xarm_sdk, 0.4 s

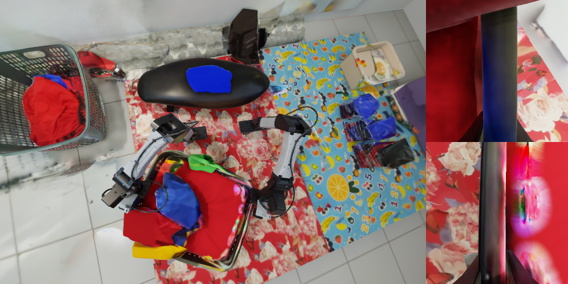R -432 -40 324, -40 36 -84, 46 87 16, 16. L -274 490 321, -33 4 -94, 49 86 -13, 16. Camera -214 241 1160, 15 -16 -98, -17 -98 13
right.set_servo_cartesian([-432.5, -39.8, 324.0, 169.4, -31.1, 157.5])
right.set_gripper_position(137)
left.set_servo_cartesian([-274.0, 489.7, 321.4, -171.9, -17.6, 147.6])
left.set_gripper_position(138)

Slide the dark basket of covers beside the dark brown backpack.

right.set_servo_cartesian([-405.4, -56.2, 360.6, 169.3, -35.6, 160.5])
right.set_gripper_position(0)
left.set_servo_cartesian([-307.9, 491.6, 346.6, -171.2, -23.5, 150.2])
left.set_gripper_position(0)
